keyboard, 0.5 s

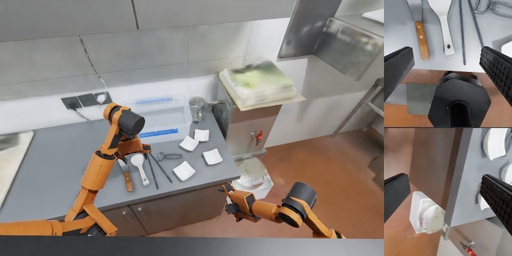R 124 731 297, -33 82 47, -37 -57 74, 73. L -237 650 432, -6 98 18, 96 1 29, 73. Base. Camera 846, 0 73 69, 100 0 0

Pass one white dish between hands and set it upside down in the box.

B 25 3 -1.0
